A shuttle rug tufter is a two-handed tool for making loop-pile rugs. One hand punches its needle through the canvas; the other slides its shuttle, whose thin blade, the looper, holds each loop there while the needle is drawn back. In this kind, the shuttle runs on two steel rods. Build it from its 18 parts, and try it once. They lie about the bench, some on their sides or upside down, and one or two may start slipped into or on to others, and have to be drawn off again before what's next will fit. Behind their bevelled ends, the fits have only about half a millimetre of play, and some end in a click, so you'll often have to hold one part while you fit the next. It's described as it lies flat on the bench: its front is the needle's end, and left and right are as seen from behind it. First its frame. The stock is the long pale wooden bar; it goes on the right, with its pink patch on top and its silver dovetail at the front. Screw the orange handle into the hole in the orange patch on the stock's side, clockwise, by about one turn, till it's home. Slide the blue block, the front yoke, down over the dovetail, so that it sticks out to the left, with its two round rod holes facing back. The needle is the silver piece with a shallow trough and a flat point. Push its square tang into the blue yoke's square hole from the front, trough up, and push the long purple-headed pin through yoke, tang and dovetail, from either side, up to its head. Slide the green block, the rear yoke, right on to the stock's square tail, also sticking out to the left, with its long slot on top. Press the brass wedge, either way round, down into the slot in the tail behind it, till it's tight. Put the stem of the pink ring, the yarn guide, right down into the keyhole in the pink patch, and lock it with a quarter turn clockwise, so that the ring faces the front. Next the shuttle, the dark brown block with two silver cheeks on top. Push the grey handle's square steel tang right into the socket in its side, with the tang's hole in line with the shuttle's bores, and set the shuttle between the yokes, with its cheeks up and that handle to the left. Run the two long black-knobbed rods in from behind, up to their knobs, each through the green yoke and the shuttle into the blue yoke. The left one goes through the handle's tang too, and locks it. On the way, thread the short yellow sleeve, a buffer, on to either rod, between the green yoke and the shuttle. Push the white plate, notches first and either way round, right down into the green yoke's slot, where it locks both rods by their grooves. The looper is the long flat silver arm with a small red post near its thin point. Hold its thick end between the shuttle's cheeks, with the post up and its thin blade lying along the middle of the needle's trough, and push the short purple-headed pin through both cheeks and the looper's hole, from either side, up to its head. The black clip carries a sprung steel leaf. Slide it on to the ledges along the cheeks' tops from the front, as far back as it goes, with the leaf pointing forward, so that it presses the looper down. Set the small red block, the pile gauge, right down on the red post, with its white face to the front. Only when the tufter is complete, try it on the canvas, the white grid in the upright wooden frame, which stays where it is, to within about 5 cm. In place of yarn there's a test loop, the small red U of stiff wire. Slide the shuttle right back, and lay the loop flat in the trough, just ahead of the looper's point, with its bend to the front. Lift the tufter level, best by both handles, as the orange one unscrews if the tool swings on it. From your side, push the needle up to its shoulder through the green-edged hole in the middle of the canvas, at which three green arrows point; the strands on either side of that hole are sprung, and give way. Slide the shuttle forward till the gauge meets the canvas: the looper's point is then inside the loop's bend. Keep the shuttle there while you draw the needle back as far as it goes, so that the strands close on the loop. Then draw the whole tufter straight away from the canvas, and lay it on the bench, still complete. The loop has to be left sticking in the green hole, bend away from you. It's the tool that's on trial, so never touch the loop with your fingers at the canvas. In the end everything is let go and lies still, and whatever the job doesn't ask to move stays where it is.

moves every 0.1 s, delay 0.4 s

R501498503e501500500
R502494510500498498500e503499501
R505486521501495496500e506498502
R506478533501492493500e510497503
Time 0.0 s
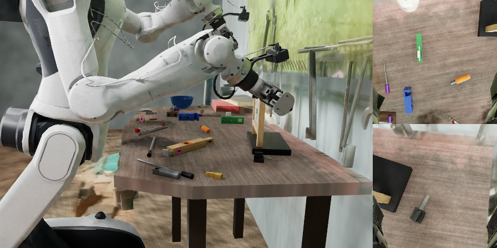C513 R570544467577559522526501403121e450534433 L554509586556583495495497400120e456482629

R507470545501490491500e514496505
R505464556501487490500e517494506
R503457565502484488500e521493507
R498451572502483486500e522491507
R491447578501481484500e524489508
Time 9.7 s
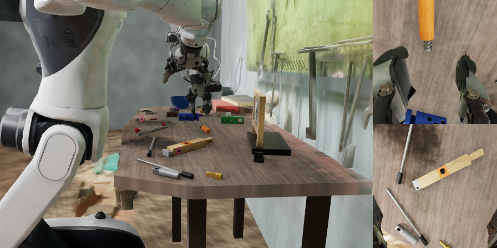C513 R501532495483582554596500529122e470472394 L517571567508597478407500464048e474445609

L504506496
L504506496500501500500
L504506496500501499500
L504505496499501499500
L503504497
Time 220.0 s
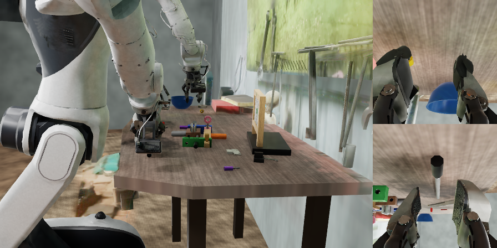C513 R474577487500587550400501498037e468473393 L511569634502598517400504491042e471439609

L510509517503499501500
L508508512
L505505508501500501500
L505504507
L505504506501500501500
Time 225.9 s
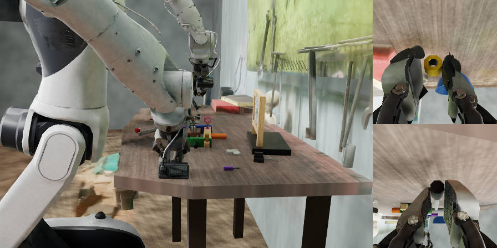C513 R494580452502587550400500503014e448472383 L516558613498597526400500493018e475430592

R504503511 L497499475
R500504506 L496500475
R500505504 L496499470
R501505505 L494500462499503500490
R500503504 L496499476
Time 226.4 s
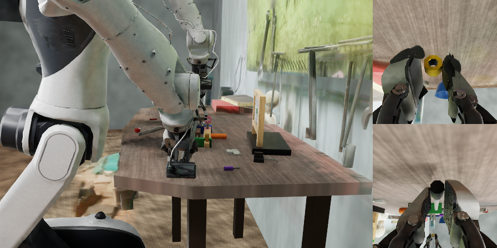C513 R499581457504586550400501506014e456470386 L514557598499597526400500496018e475428585

R500501503 L496500476
L496499470
L495500461500502500490
L497500475
L497500475500502500490
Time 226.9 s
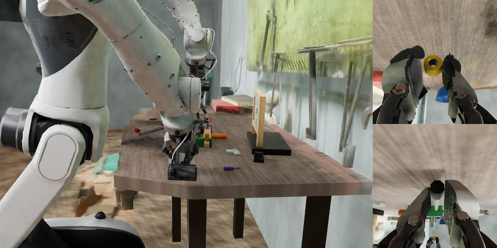C513 R500583458504586550400501506014e460471388 L512557584499597525400500498018e476427578

L496499470501502500490
L496499461
L498499475
L498500476500502500490e502504498
L497500470e503506498
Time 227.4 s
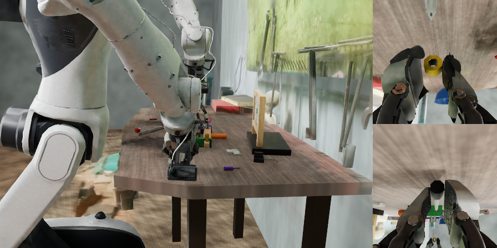C513 R500583458503586551400500506014e460471388 L510558570499597526400499500018e476427571

L495501460498501500490
L497500474
L497502475500502500490
L496504470e506513495
L495506465500502500490e508516497
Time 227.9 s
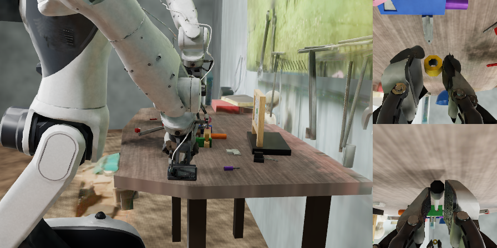C513 R500583459503586551400500506014e460471388 L508557554500596526400499502018e477429565

L495514467
L496520469499501500490
L495518477e509525497
L496521481e510529502
L496528480499500501490
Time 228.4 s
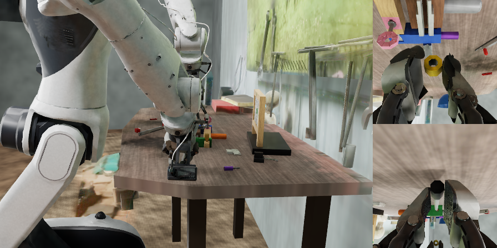C513 R500583459503586551400500506014e460471388 L506559540501596526400500504018e479435561

L496525483
L497522488e506529501
L500520492e506529506
L496519490499500501490
L498515494
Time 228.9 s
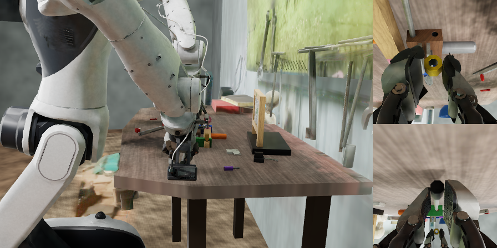C513 R500583459503586551400500506014e460471388 L504570529501597525400499506018e482447557

L499513497e503519506
L500510499e503519511
L498509498
L499507499
L500507501
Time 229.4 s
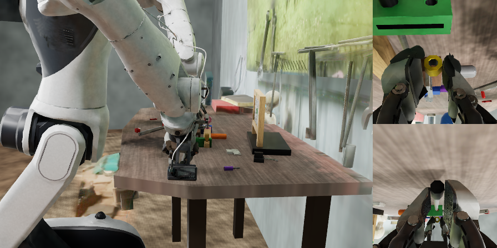C513 R500583459503586551400500506014e460471388 L504579525502597526400500508018e484458557

L501505501e501512509
L500505501e502514511
L499507500
L499505500
hold
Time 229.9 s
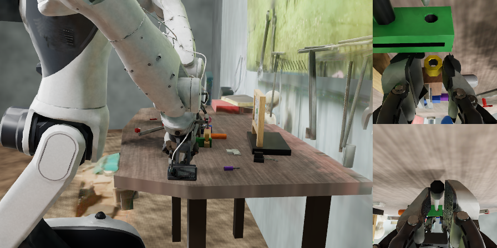C513 R500583459503586551400500506014e460471388 L504582524502597526400500508018e485464559

hold
hold
R499500502 L501500502
R499500503 L501500503
R499500506 L501501503499499500490
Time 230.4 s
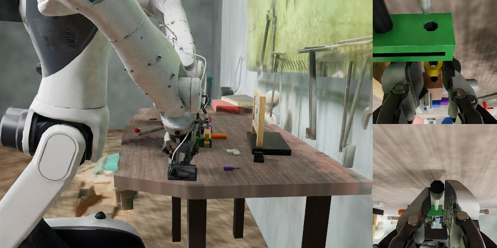C513 R500583459503586551400500506014e460471388 L504584524501597526400500507018e485468561

R499500507 L500501502e501506511
R499500507 L500500502e501507510
R500501507 L498500499
R500500506
R499500505
R499500503
Le500504505
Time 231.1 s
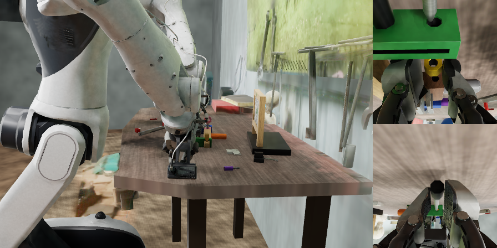C513 R500583461504586551400500506014e461471389 L504585525501597525400500506018e485470564

Le500504505
L498501500
hold
hold
hold
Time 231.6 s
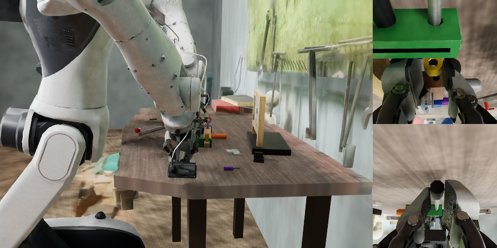C513 R500583463503586551400500506014e463471389 L505584525502597525400500507018e485470564

hold
hold
hold
R501500505
R501500510
R501500516
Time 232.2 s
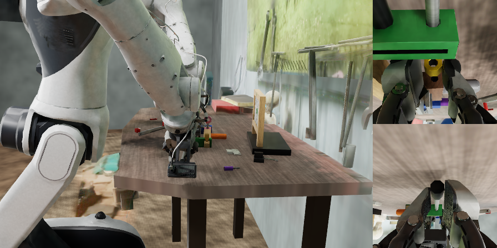C513 R499583463503586551400500506014e463471390 L504585525501597525400500506018e485471565

R501500519
R501499519
R501500518
R501500515
R500500513
R500500511
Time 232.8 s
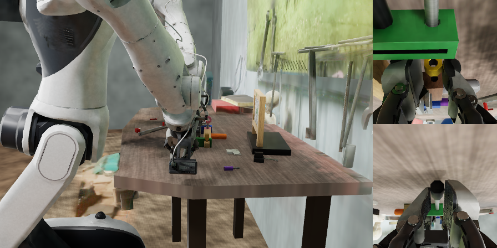C513 R500583469504586551400500506014e467471392 L504585525501597525400500506018e485471565

R500500510
R500500507
R500500506
R500500506
R500500506
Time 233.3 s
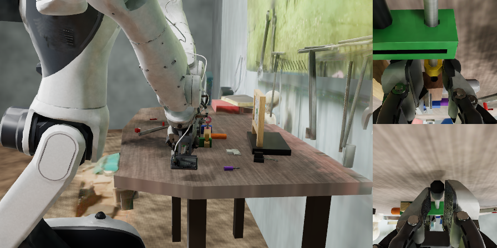C513 R501583476504586551400501506014e472471396 L504585525501597525400500506018e485471565

R500500506
R500500506
R500500504
hold
hold
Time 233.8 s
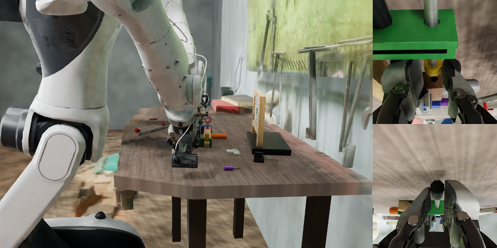C513 R501583479504586551400500506014e474472397 L504585525501597525400500506018e485471565

hold
L500500500500500500514
L500500500500500500510
L500500500500500500508
hold
L500477500
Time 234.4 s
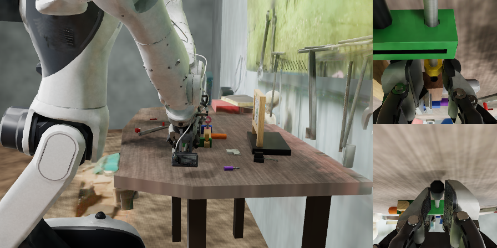C513 R501583480504586551400501506014e475472398 L504585525501597525400500506018e485471565

L500455500
L508461496492500500500
L513479494484501500500
L515490496481500501500
L515492495480500502500
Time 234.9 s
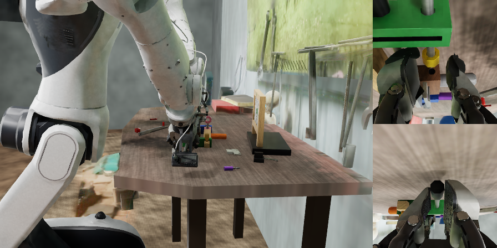C513 R501583480504586551400501506014e475472398 L504579525500597525400499506027e486468567

L516495494479500502506
L516498494478499502506
L514503495478499502507
L516506496479499502500
L514509496482499502500
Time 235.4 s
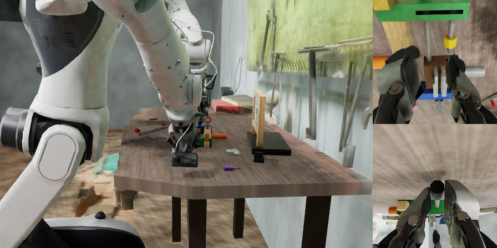C513 R501583480504586551400500506014e475472398 L511570522500600495400500508027e485461583

L512511497484499502500
L508512498488500502500
L506512500491499502500
L503506499495499501500
L501503501
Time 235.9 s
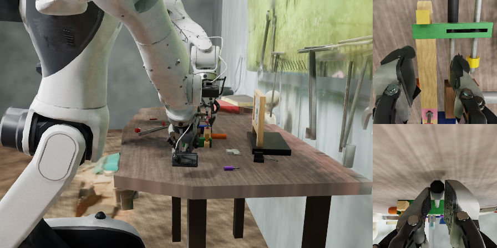C513 R501583480503586551400500506014e475472398 L519571518497591459400500508035e482467595

hold
hold
hold
L499506499
L499511499
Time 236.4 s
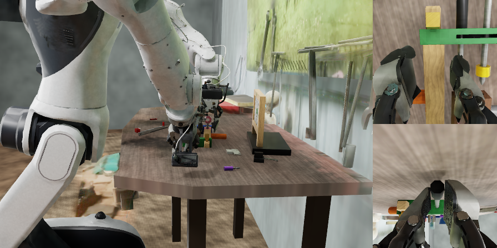C513 R501583480503586551400500506014e475472398 L521575517496586450400500507035e481473597

L499509499
L499508500
L499508500
L498509500
L498508499
L499506499
L499506499
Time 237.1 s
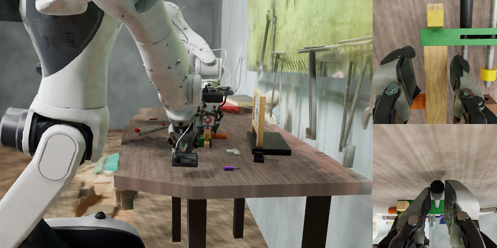C513 R501583480503586551400500506014e475472398 L521578517496586449400500507035e481475596

L499507500
L498507500
L498504500501501500465
L499501499501501500465
L499501499500500500473
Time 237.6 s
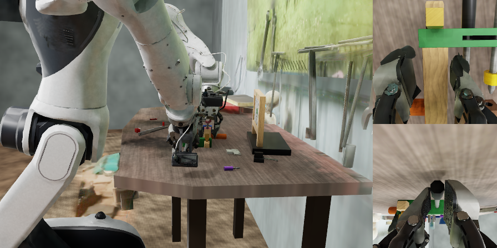C513 R501583480503586551400500506014e475472398 L521581517496586449400500507035e481477595

L499501499500500500473
L499501500500500500473
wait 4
R500499503
R500499505
R500499510
R500499513
R501499516
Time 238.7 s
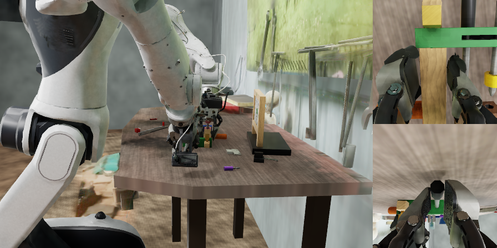C513 R501583480503586551400500506014e475472398 L521582517496586450400500507028e481478594

R502500517
R502500518
R501500518
R501500518
R501500517
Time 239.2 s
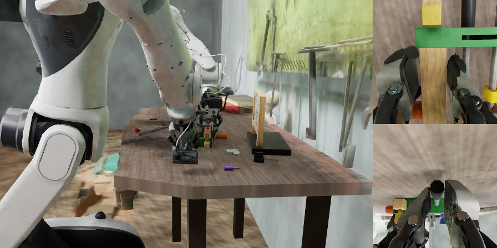C513 R501583486503586551400500506014e478473401 L521582517496586450400500507028e481478594

R501500517
R501501517
R501501518
R501500516
R501500510
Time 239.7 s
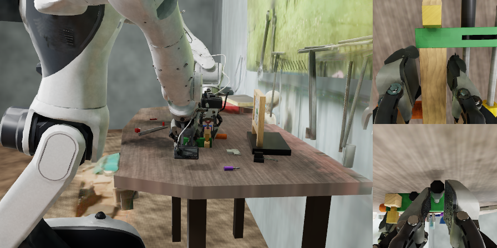C513 R502583494503586551400500506014e483474407 L521582517496586450400500507028e481478594

R501500509
R501501509e501508503
R501501509e500508502
R500500508
R500500507
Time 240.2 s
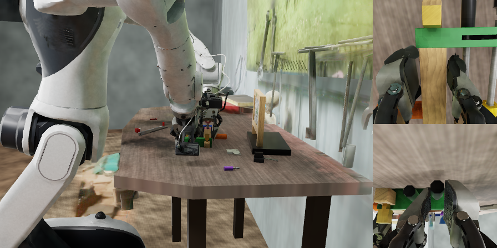C513 R502583501503586551400500506014e486476411 L521582517496586450400500507028e481478594

R501500508
R501500508
R500500505
R500500503
R500500503
